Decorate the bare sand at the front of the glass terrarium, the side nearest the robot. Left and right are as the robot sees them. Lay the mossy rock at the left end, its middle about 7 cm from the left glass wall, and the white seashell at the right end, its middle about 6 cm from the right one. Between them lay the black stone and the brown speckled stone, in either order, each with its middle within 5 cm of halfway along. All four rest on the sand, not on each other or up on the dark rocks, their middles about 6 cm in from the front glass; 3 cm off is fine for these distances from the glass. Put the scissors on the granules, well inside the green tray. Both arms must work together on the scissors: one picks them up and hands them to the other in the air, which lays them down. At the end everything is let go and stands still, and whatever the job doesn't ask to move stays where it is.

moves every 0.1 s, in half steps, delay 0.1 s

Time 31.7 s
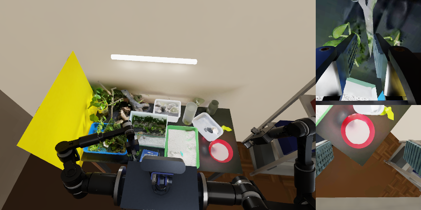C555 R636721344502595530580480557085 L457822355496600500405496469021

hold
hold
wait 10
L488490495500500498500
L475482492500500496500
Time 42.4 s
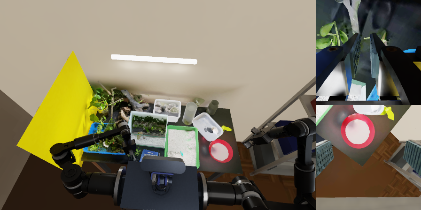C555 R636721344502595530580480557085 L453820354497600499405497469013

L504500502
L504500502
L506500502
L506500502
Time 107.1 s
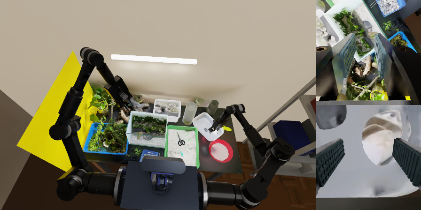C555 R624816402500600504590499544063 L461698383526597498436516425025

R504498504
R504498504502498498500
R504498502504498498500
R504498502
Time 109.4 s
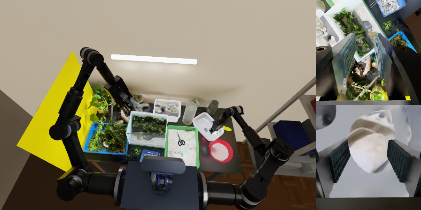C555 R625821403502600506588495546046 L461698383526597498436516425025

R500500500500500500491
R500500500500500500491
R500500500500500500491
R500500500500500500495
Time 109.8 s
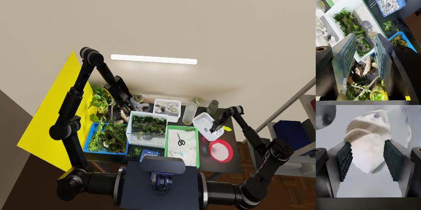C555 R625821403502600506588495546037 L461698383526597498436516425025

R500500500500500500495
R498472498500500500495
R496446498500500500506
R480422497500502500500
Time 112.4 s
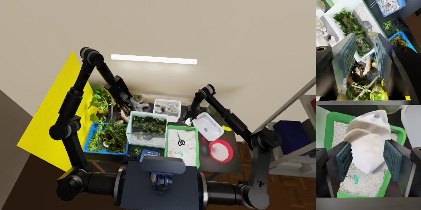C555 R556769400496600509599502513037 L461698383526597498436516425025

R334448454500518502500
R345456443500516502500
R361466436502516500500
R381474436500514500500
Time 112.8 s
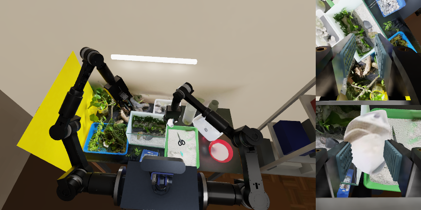C555 R519758389496599510600504495037 L461698383526597498436516425025

R403484441500512500500
R432490453500510500500
R462494471
R485498489
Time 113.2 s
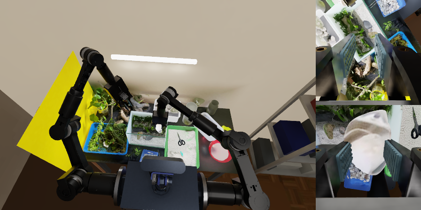C555 R504756378497599510599504489037 L461698383526597498436516425025

hold
hold
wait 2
R498514506
R495556520500502500500
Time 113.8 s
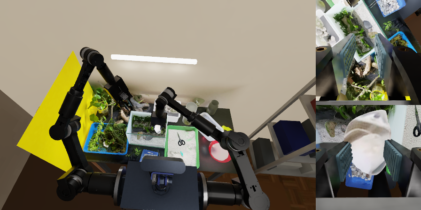C555 R504756379497599510599504488037 L461698383526597498436516425025

R494608532
R494652532500502500500
R494676525
R493682509
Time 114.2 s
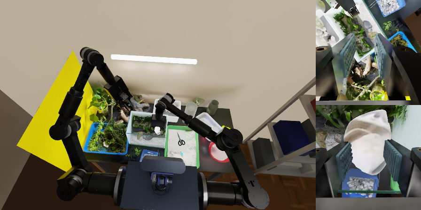C555 R503780386497599511599504487037 L461698383526597498436516425025

R491668493
R493636482498496498500
R495584484
R497534492
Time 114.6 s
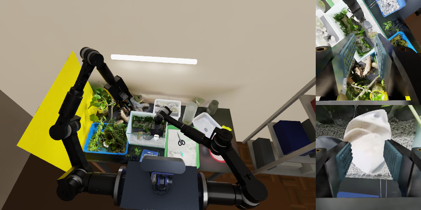C555 R502813384498600509599503488037 L461698383526597498436516425025

R500506498
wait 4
R500502500
R498504500
hold
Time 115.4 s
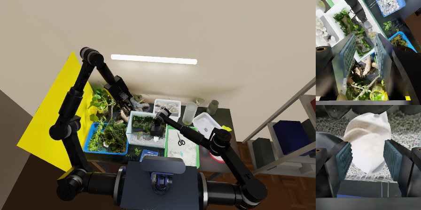C555 R501813384498600510599503488037 L461698383526597498436516425025

R500504500
R500500500
R500500500
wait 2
R500498494
R499494490
R497494492
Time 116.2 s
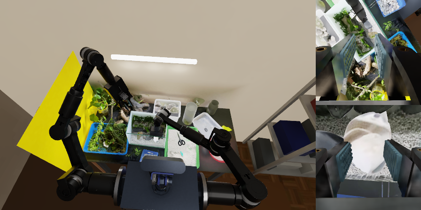C555 R501813383497599510599504489037 L461698383526597498436516425025

R500498498
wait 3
R500502500
R500504500
R500504500
R500504500
hold
R500504500
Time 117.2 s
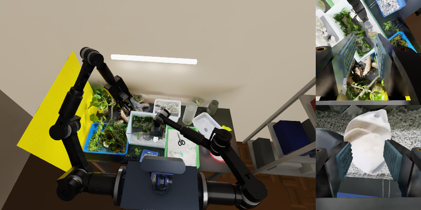C555 R501813383497599510599504489037 L461698383526597498436516425025

R500504500
R500504500
R500504502
R500504500
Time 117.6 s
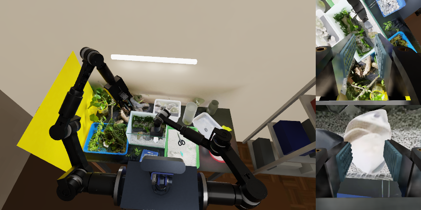C555 R501814383498599510599503488037 L461698383526597498436516425025

R500500500
R500500500
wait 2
R500500500500500500514
R500500500500500500511
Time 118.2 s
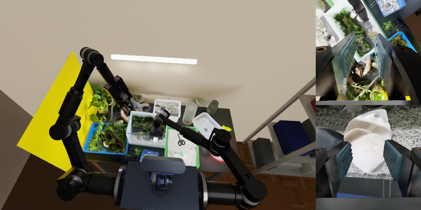C555 R500814382497599510599504489039 L461698383526597498436516425025

R500500500500500500508
hold
hold
hold
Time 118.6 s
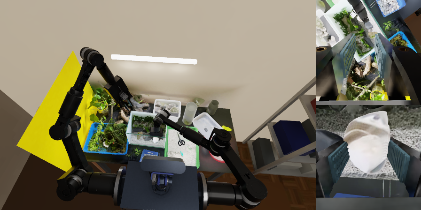C555 R500814382498599510599504489047 L461698383526597498436516425025

R500470500
R500442500
R500412504
R500396502
R500388502
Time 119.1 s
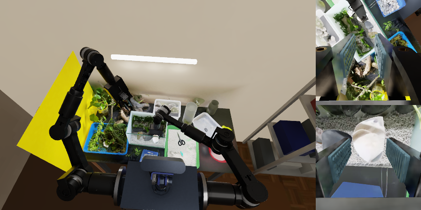C555 R500798382497600510599504489047 L461698383526597498436516425025

R500388502
R502388504
R502388502
R520392495
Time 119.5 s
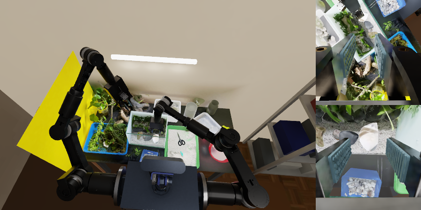C555 R501775383497600510599504488047 L461698383526597498436516425025

R539398489
R565414485
R581426480
R587432478
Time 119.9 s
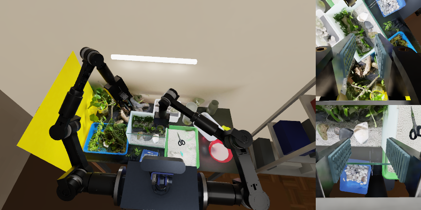C555 R510759379497599510599504489047 L461698383526597498436516425025

R587432478
R587432478
R587432478
R549460488
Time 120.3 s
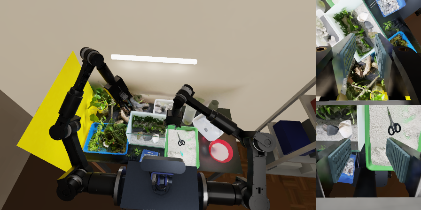C555 R529745374498600510599503489047 L461698383526597498436516425025

R514488497
hold
hold
hold
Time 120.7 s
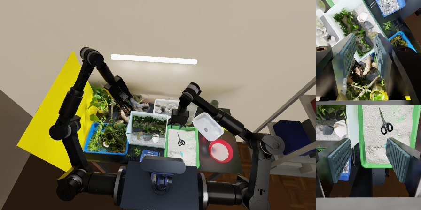C555 R533741373498599510599503488047 L461698383526597498436516425025

hold
L500500500514546499493
L500500500526590498493
L500500500526600498486
L500500500526600498490
L500500500514554499492
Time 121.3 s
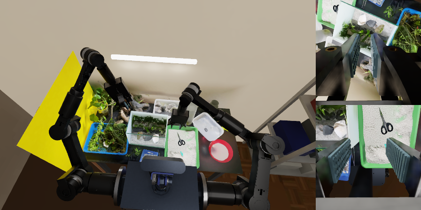C555 R533741373498599510599503488047 L461698383526596498405526483010

L500500500502508500500
L500500500500500500505
L500500500500500500505
L500500500500500500505
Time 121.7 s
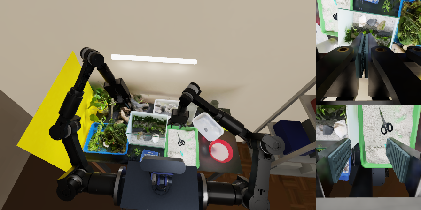C555 R533741373498599510599503488047 L461698383526596498404526497001

L503514508500500502505
L512552527494498506505
L523606546487498513505
L532658554483498519505
L538700547480500526505
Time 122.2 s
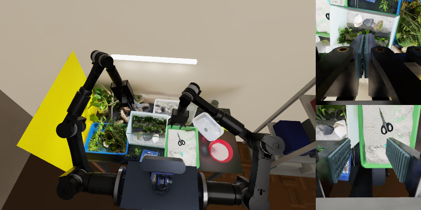C555 R533741373498599510599503488047 L465718392518598491402517494001

L538730527478504528505
L536744497476508528505
L530738468476510526505
L526718444478512524505
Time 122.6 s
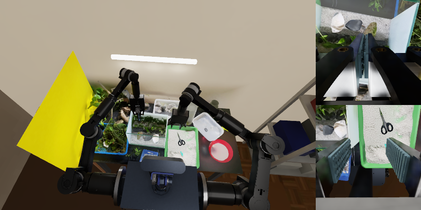C555 R533741373498599510599503488047 L472767393497597474400496498001

L521682432481514521505
L515636437487512515505
L509580457493506509505
L503530484496502502505
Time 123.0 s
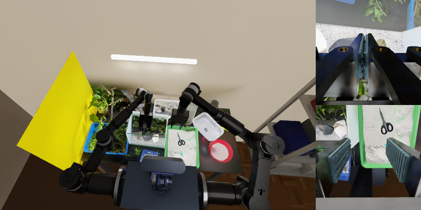C555 R533741373498599510599503488047 L476795382485593466401486506001

L500504496498500500505
L500500500500500500505
L500500500500500500505
L500500500500500500505
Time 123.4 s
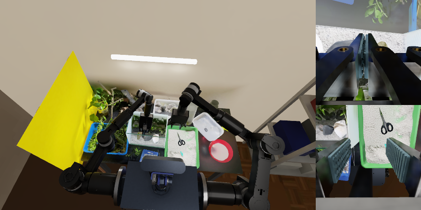C555 R533741373498599510599503488047 L475798381484592465401485506001

L498536498500500500505
L493604488500500500505
L493618482500500500505
L495560488500500500505
L498512496500500500505
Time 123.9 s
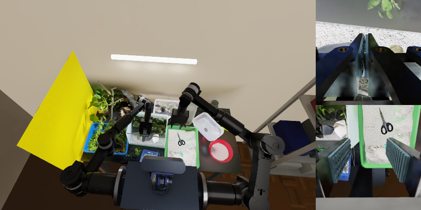C555 R533741373498599510599503488047 L475815379484592465401486506001

L500500500500500500505
L500500502500500500505
L500500500500500500505
L500500500500500500505
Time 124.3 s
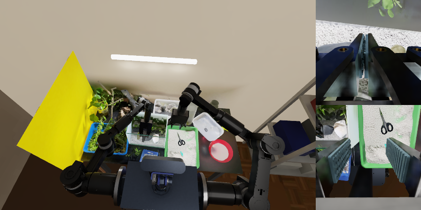C555 R533741373498599510599503488047 L474815379484592465401486506001

L500500500500500500505
L500500500500500500505
L502500500500500500505
L504500500500500500505
L504500500500500500505
L504500500500500500505
L506500500500500500505
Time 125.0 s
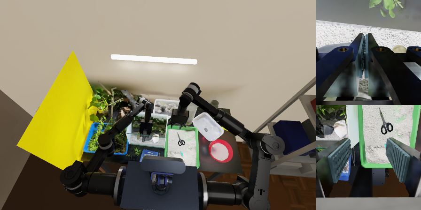C555 R533741373498599510599503488047 L475815379484592465401486506001

L506500500500500500505
L506500500500500500505
L504500500500500500505
L504500500500500500505
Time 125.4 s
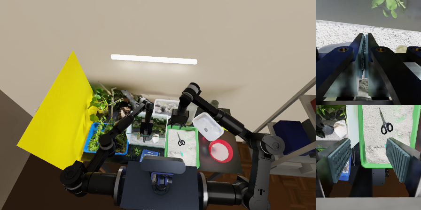C555 R533741373498599510599503488047 L476815379484592465401486506001

L506500500500500500505
L506500498500502500505
L506500500500502500505
L504500500500500500505
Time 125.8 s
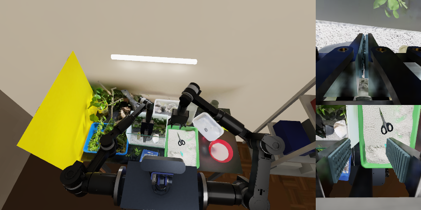C555 R533741373498599510599503488047 L477815379484592465401486506001

L504500498500500500505
L502500500500500500505
L502500500500500500505
L502500500500500500505
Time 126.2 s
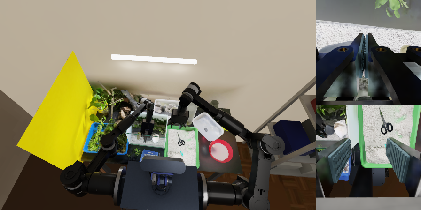C555 R533741373498599510599503488047 L478815379484592465401486506001

L500500500500500500505
L500500500500500500505
L496472502500500500505
L492444503500500500505
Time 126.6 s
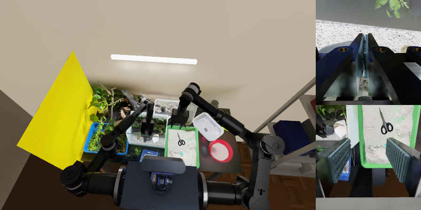C555 R533741373498599510599503488047 L478813379484592465401486507001

L491416509506500498505
L495398510512500495505
L493392513514500495505
L493392513512500495505
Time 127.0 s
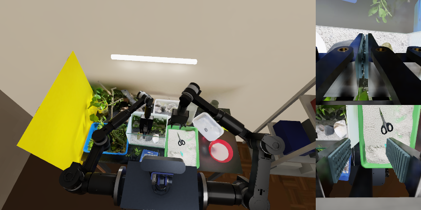C555 R533741373498599510599503488047 L477793380486595471401488506001

L493392513512500493505
L495392512514500493505
L487392513514500495505
L481394511514500495505
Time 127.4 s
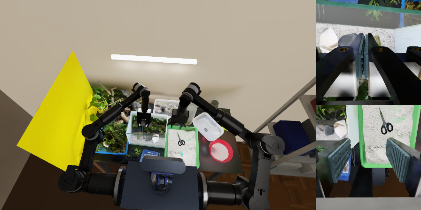C555 R533741373498599510599503488047 L475771383491598480400491505001

L461402509511500491505
L444410508511498489505
L432414509511498489505
L428416507511500491505
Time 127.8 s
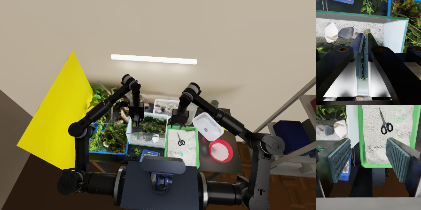C555 R533741373498599510599503488047 L465751384497599488400498504001

L426418507511498491505
L426420505511498489505
L426420505511498489505
L426418505511498489505
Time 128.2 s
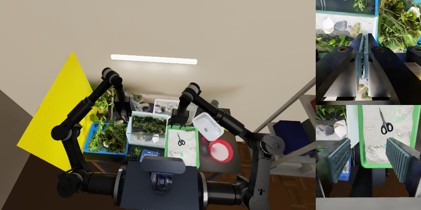C555 R533741373498599510599503488047 L449734385504600497400505504001

L458452505506500494505
L488486503502500498505
L502500500500500500505
L500500500500500500505
